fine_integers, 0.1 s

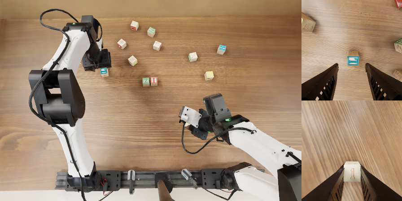R 207 -121 21, 18 42 -89, 92 -39 0, 30. L 454 246 57, 3 0 -100, 15 -99 0, 57. Camera 65 30 786, 31 0 -95, -2 -100 -1
20703,-12142,2091,-23565,-15516,-5680,2963,45360,24593,5741,31302,2409,513,5744

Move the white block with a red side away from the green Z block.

20702,-12136,2134,-23558,-15502,-5694,2307,45374,24595,5745,31300,2411,541,5752
